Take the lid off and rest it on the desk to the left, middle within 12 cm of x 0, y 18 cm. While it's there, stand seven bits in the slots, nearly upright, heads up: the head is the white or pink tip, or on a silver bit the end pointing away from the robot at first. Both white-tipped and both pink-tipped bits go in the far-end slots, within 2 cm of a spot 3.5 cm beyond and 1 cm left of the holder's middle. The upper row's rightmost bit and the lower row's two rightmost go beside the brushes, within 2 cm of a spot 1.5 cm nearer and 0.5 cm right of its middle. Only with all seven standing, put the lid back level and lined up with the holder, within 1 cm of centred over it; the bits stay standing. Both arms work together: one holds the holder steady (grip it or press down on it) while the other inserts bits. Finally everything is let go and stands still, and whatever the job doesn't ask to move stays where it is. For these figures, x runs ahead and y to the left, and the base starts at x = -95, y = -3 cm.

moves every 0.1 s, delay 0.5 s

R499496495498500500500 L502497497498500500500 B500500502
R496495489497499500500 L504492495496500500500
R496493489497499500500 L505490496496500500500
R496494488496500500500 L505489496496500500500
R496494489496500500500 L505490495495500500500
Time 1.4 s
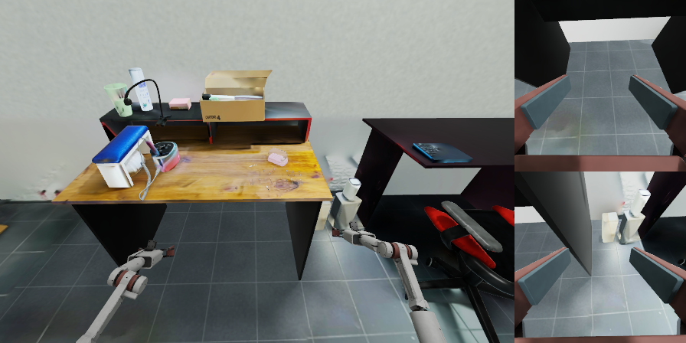C538 R599700400500567574600502498079e604656253 L400709384499568574600502499079e395658237 E500537

R495493489497499500500 L505489496495500500500
R495493489497499500500 L505489497496500500500
R497497492 L503492498
R497496492498500500500 L504491497498500500500
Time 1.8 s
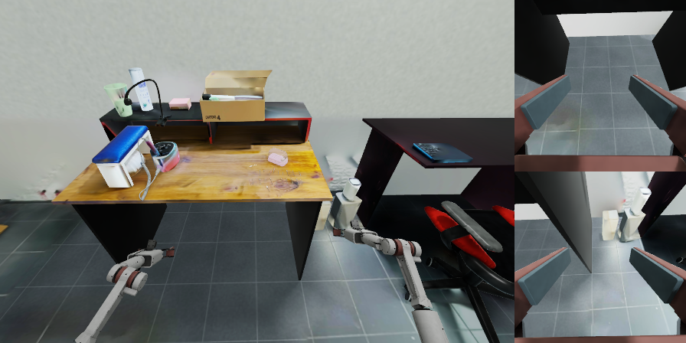C538 R599696396500571570600501498079e604656253 L401707380499573569600501500079e395658238 E500537

R496495489496500500500 L505491494496500501500
R496494489496499500500 L507488495496500501500
R496493489497499500500 L507488495496500500500
R496493489497499500500 L506488495496500500500
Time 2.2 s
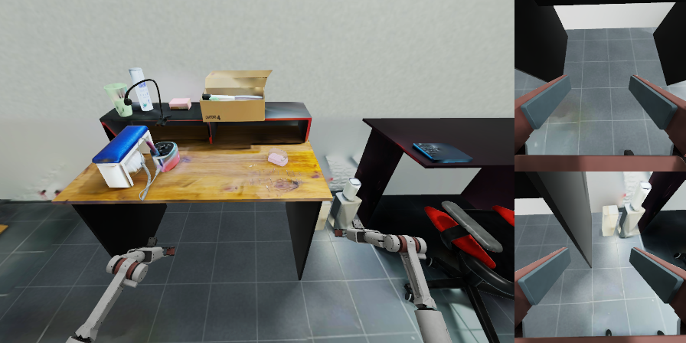C538 R598692393500574568600501499079e604656253 L403704379499577564600501500079e395658241 E500537

R496493489497499500500 L506488494496500500500
R495493489496500500500 L507488494496500500500
R496496493 L504491497
R496495494498499500500 L504491498499500500500
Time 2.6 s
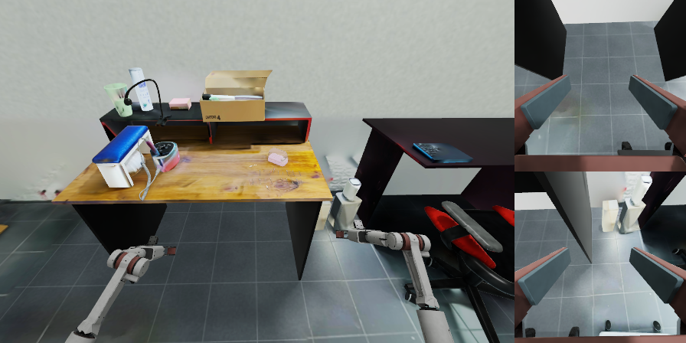C538 R598690387500578563600501499079e604656254 L406700375499581559600502500079e396658244 E500537

R496494489497499500500 L505490495497500500500
R496492489497499500500 L507488494497500500500
R496493490496499500500 L506488494498500500500
R496492490497500500500 L506489494497500500500
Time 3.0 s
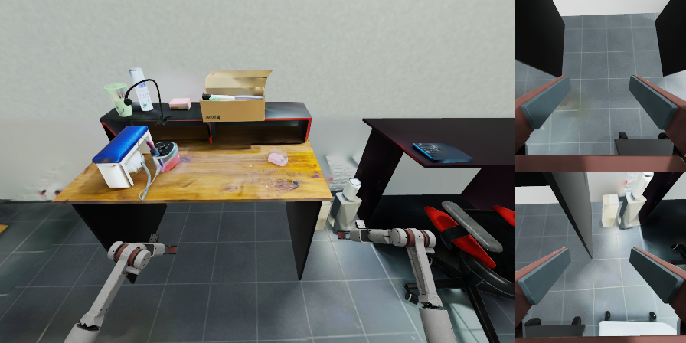C538 R597687384500580560600501498079e604656255 L408696373499584554600501500079e398658248 E500537

R496491490497500500500 L506488494497500500500
R496493489496499500500 L507488495497500499500
R497495494 L504492497
R497495494498499500500 L504491497e511500504
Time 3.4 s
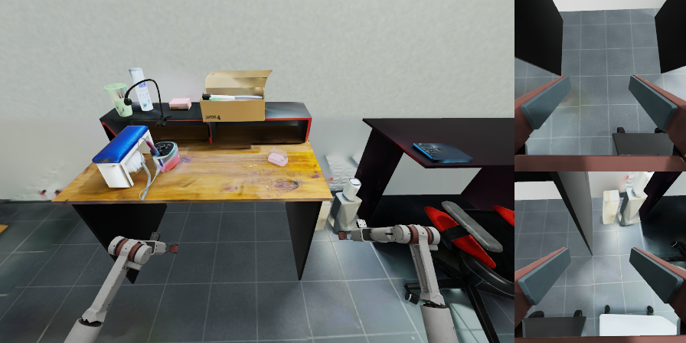C538 R596683379500583555600501499079e604656256 L411693370499586550600501500079e400658250 E500537

R496493491497499500500 L505489494498500501500e513500505
R496490492496500500500 L507488494
R497490492496500500500 L506488495498500500500
R496490492497499500500 L506489494
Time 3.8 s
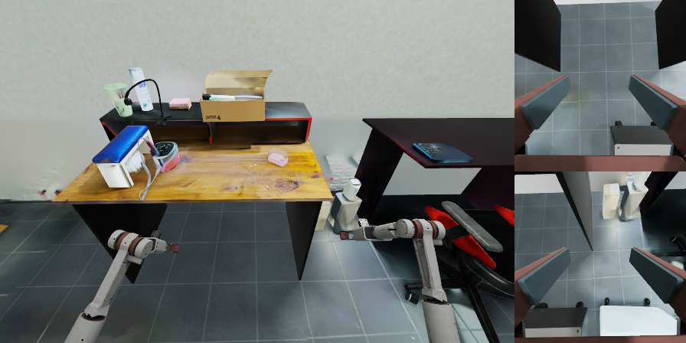C538 R596680376500585552600501499079e604655259 L413689367500589547600501500079e402657253 E500537

R496491492497499500500 L506487495498500500500
R496491492497499500500 L506488494
R497494495 L504491497499500500500
R497493495498499500500 L503492496
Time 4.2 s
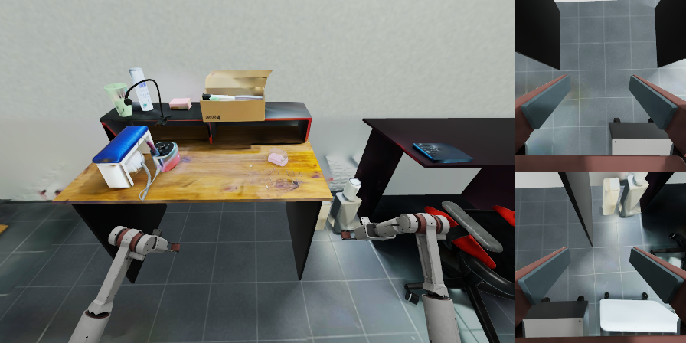C538 R595675372501588547600500498079e604654262 L416685364499590543600501500079e406657255 E500537

R497491493496499500500 L504488496499500500500
R497489494497500500500 L505487495498500499500
R497489494497500500500 L505486496
R497489494496499500500 L505486496
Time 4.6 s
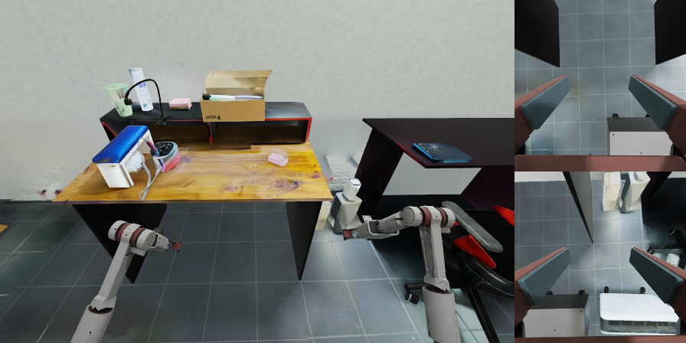C538 R594671369500590544600500499079e604653266 L418681362499591541600501499079e408657258 E500537

R497488494496499500500 L505487495499500500500e499498510
R497488494497499500500 L505487495498500500500e499497512
R497493496 L502490498
R497493497498499500500 L503490498
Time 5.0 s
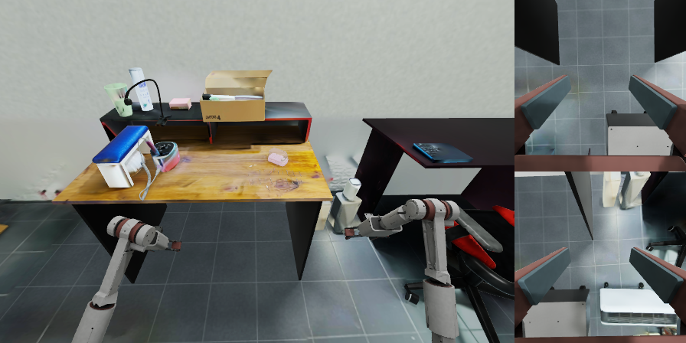C538 R594667366501592539600500498079e604651271 L420677360500592539600500499079e409656261 E500537

R497491495496499500500 L503488496
R497488497497499500500 L507487495499499499500e564488501
R497487497497499500500 L508487494e552484505
R497488496496499500500 L506486496499500499500
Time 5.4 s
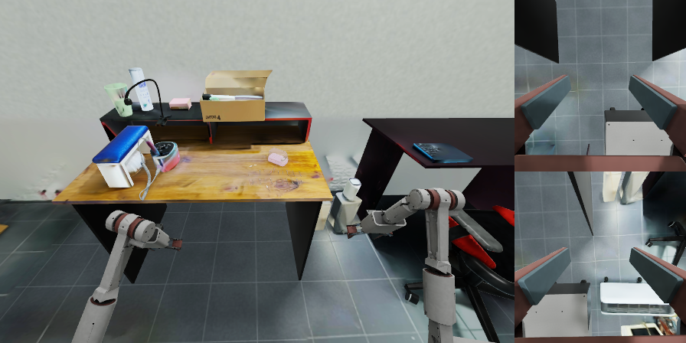C538 R594662363500594535600500498079e604649277 L422672358500593537600500499079e415654264 E500537

R498488496496499500500 L509487495e517484501
R498488496497499500500 L504486496
R497490497 L502488496
R497490497497499500500 L502489496499500500500
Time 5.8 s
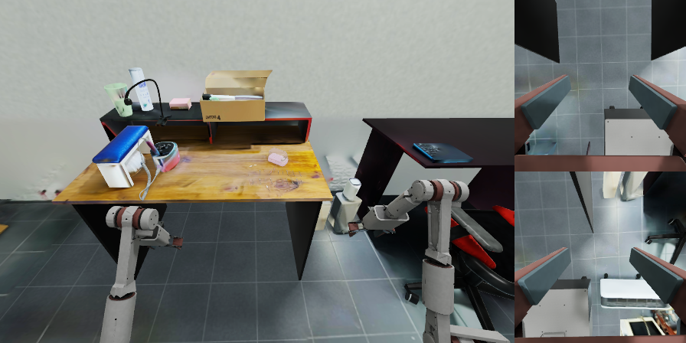C538 R593657362500595531600500498079e604646281 L423668357499593537600502499079e433651263 E500537

R498489495496499500500e499485506 L502487495e495489502
R498487497497499500500 L502486497
R498486495496499500500 L502484496
R497487496496499500500 L503485497
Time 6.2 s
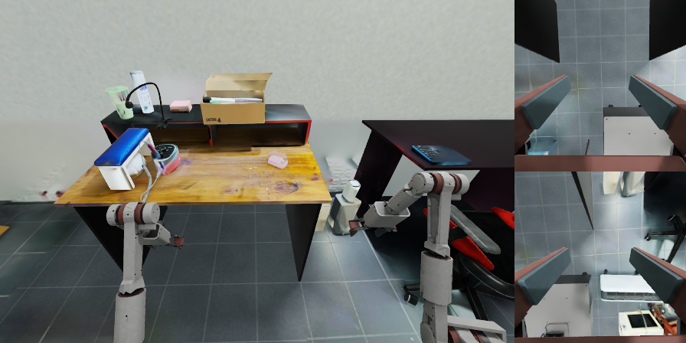C537 R593653363501596527600500497079e602642287 L425664361500593537600500498079e440645268 E500537

R497486496496499500500 L503484495
R497487495496499500500 L503485495499500500500
R497491496 L501489496e499490502
R498491498498499500500 L501489498e496488497
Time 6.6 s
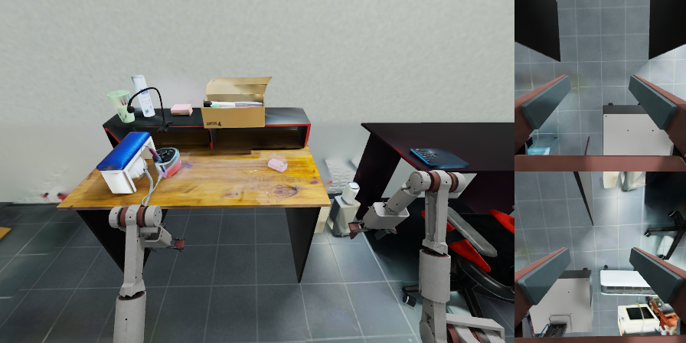C537 R593652359500598521600500498079e603639287 L426663354499594535600501500079e442644262 E500537

R498488496496499500500 L502486496
R498487496496498500500 L502484496
R498487497497498500500e499478498 L503485497e488483494
R497486495496499500500 L502484496e501483498
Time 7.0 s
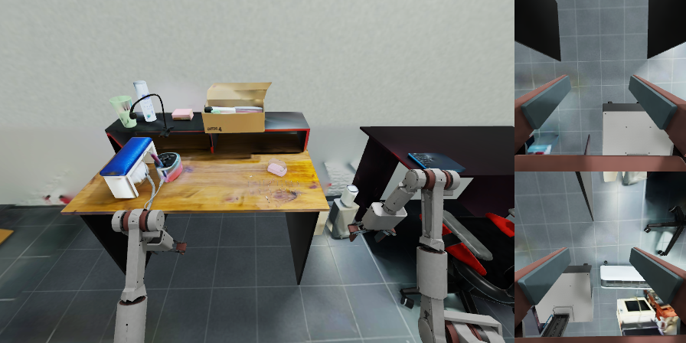C536 R590654360500598518600500499079e602639290 L425666354499594535600501500079e441645261 E500537

R497486495496499500500 L502484495e503482498
R498486495496499500500e499481502 L502485496e498484498
R498491497e500489504 L501489497e500491503
R498497500 L501491499
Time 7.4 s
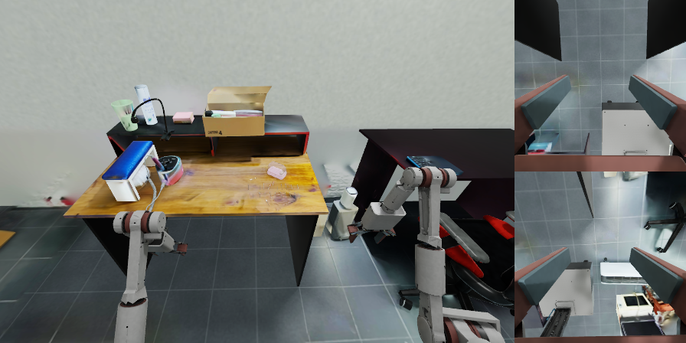C537 R591654358500599513600500499079e602637290 L427665353499594535600501500079e441644259 E500537

R498499498 L501489499e497493505
R498502499 L502490500e501495507
R498501499 L502490500
R498500498 L501491499e496495505
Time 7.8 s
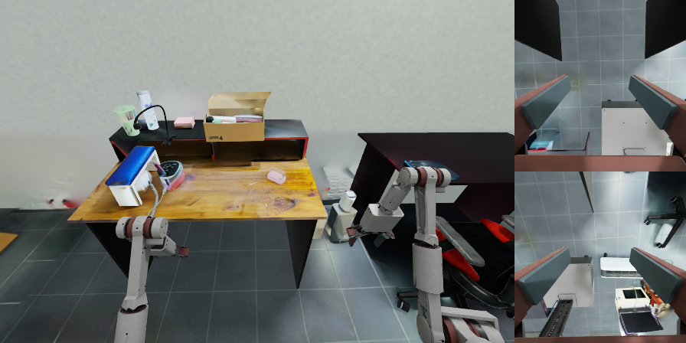C537 R589662357500600508600500499079e600644291 L426674353499594535600501500079e440651257 E500537

R499502500 L501492500e500496506
R500502500 L501493499
L501493499499500499500e501499509
R500502500 L501494500e501501511
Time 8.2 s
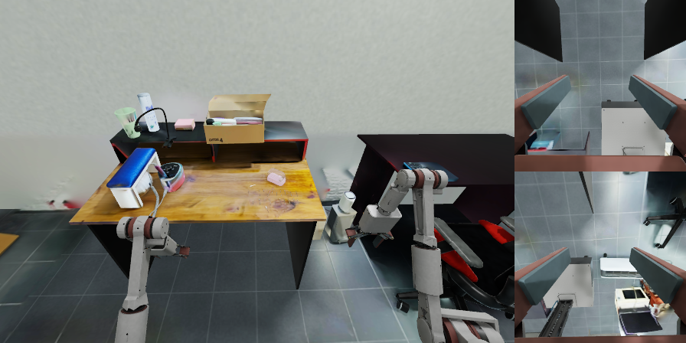C538 R593661357500600508600500499079e604641289 L431669352499594535600501500079e443647257 E500537

R500502500 L500494500
L500494500e499497502
L501494499e501496501
L501494499
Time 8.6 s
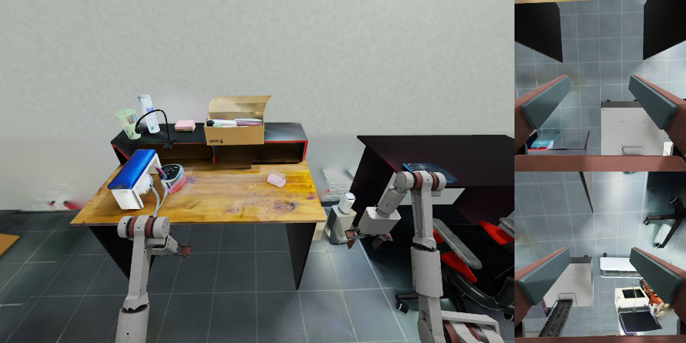C538 R590664354501600508600500497079e600643285 L429671352500594534600501497079e439649258 E500537

L501494498e501499506
L501494500e501502509
R499502501 L500494500e496498503
Re499499498 L500494499e499498504
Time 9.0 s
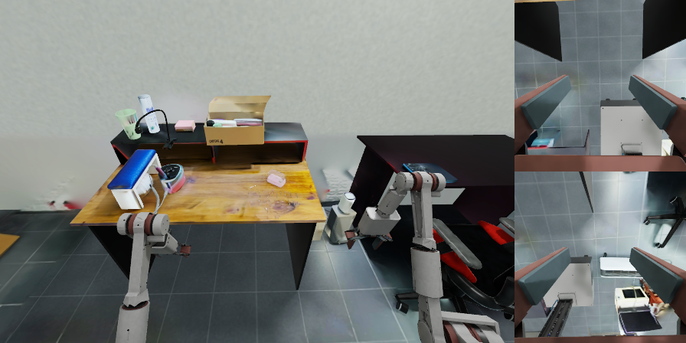C538 R590664354501600507600500497079e600643285 L429669353501594534600500498079e439648259 E500537

L501494500
L500496500
L500498499
L500498499
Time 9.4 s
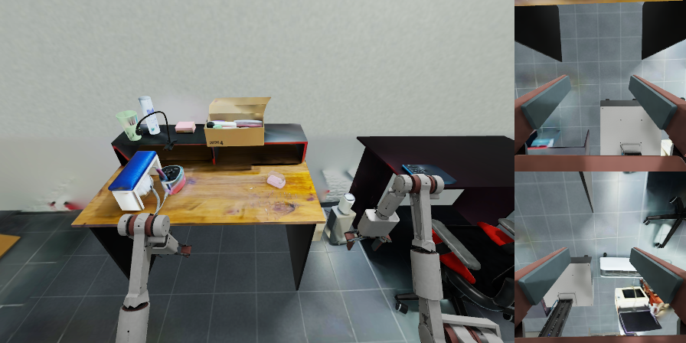C537 R590666353500600507600500499079e601643284 L429669349500594534600500500079e440649256 E500537

L499498499
L499498499
hold
hold
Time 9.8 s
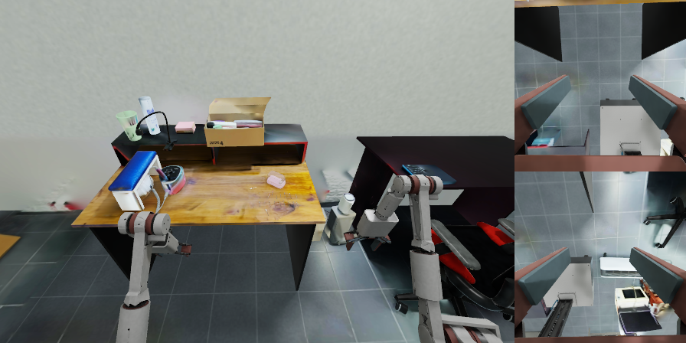C537 R590667353500600507600500499079e601644284 L430668349500594534600500500079e441648257 E500537

hold
B505499500
B510499499
B515498499
B518497499
B519497499
B519496498
B519496498
B519496499
B519496499
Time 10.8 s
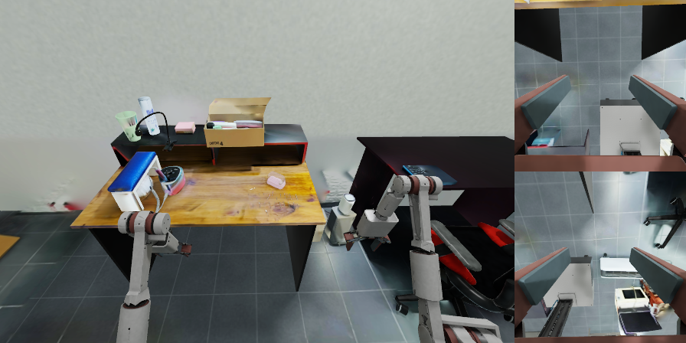C537 R590669358500600507600500499079e602646288 L430671354500594534600500499079e441651262 E500537

B519496498
B519496498
B519495498
B519495498
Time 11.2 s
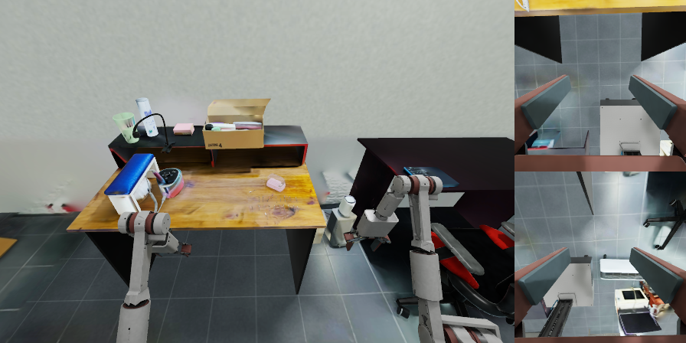C537 R588670355500600507600500498079e599647285 L428671352500594534600500499079e439651259 E500537

B520495498
B520496498
B520496498
B519496498
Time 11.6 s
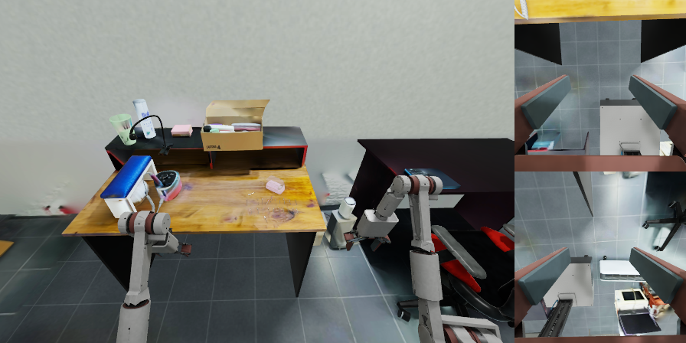C537 R586665354500600507600500499079e597642284 L426667351500594534600500499079e436647258 E500537

B519496499
B519496499
B519496498
B519496498
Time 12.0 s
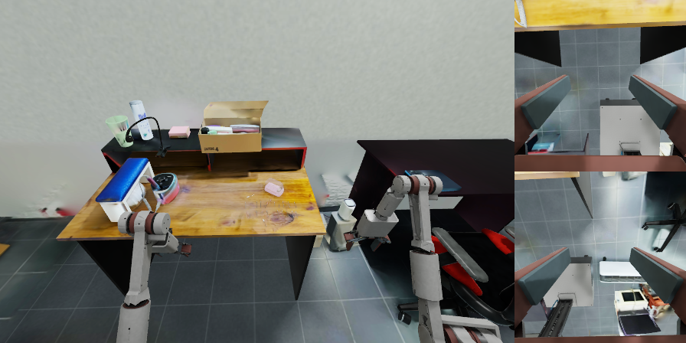C538 R590670356500600507600500498079e601647286 L430671353500594534600500499079e440651261 E500537

B519496498
B519496498
B519496498
B519496498
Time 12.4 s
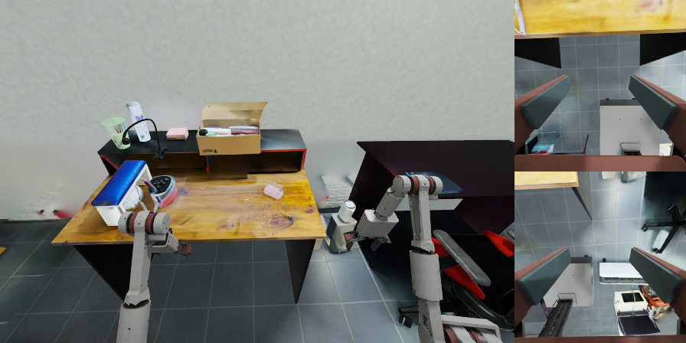C537 R591668359500600507600500499079e602645289 L431669355500594534600500499079e441649262 E500537

B520495499
B520495498
B520495498
B519496498
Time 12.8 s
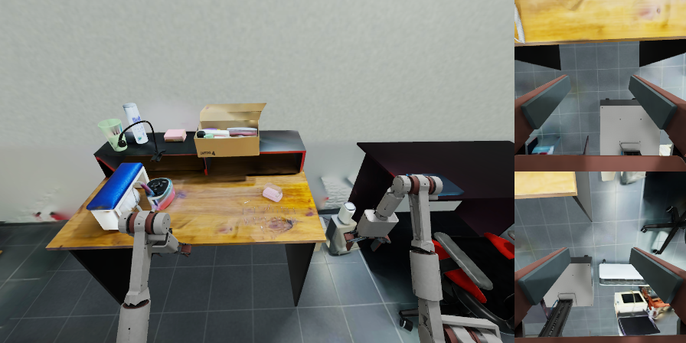C537 R589668361500600507600500499079e600645291 L429669357500594534600500499079e439649265 E500537

B519496498
B519496498
B519496499
B519496499
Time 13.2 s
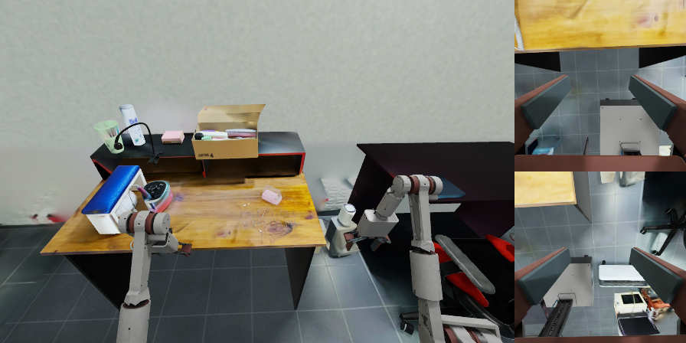C537 R592668356500600507600500498079e602644286 L432669353500594534600500499079e442649260 E500537

B519496498
B519496498
B519496498
B519496498
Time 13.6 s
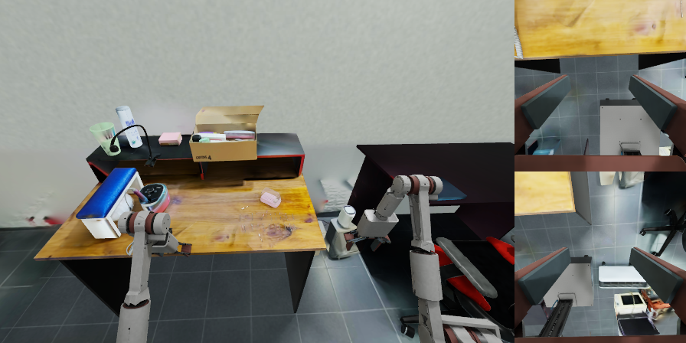C537 R590666352500600507600500498079e600643282 L430667349500594534600500499079e440647257 E500537

B520496498
B520495498
B520495498
B519495498
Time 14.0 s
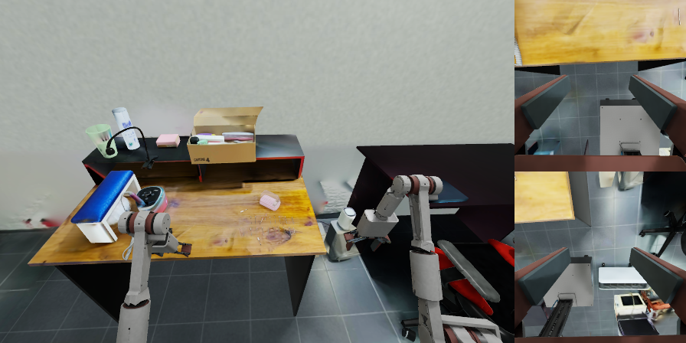C537 R590668355500600507600500499079e602645285 L430669350500594534600500500079e441650257 E500537

B519496499
B519496499
B519496498
B519496498
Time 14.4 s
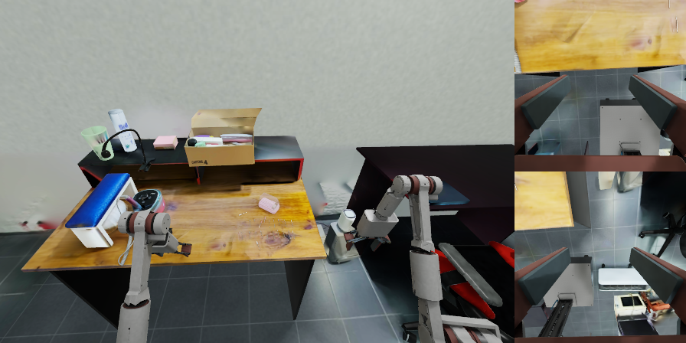C538 R593665353500600507600500500079e605642283 L433666348500594534600500501079e445647255 E500537

B519496498
B519496498
B519496498
B520496498
